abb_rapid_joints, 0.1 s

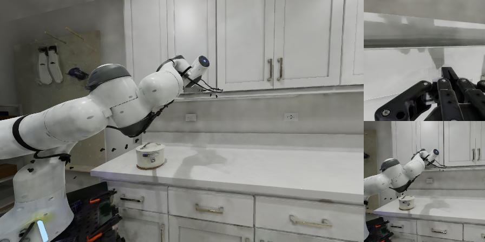R joints 124 -76 -69 -80 -25 128 -51, 734 122 565, 34 92 -18, -94 35 0, 0. Camera 153 -599 350, 61 79 -5, 79 -61 -2
MoveAbsJ [124.0,-76.3,-69.2,-80.0,-24.5,128.4,-51.4], vmax, fine, tool0;
g_MoveTo 0.0;

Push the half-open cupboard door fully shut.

MoveAbsJ [125.0,-75.5,-70.8,-79.9,-25.0,129.1,-51.0], vmax, fine, tool0;
g_MoveTo 0.2;
